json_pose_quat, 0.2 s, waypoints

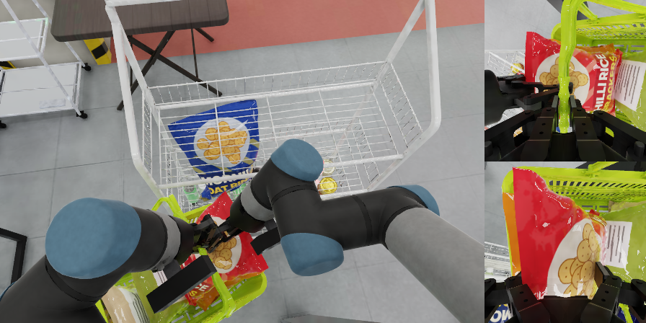R 285 18 974, -20 48 -86, -33 79 52, 67. L 264 64 1075, 10 -25 -96, -40 87 -27, 11. Camera 152 1 1651, 42 -7 -91, -15 -99 1
{"right": {"position": [0.285, 0.018, 0.974], "rotation": [0.054, 0.188, -0.945, -0.263], "gripper": 0.067}, "left": {"position": [0.264, 0.064, 1.075], "rotation": [0.023, -0.212, 0.967, -0.137], "gripper": 0.011}}

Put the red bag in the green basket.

{"right": {"position": [0.287, 0.013, 0.981], "rotation": [0.052, 0.189, -0.945, -0.263]}, "left": {"gripper": 0.000}}
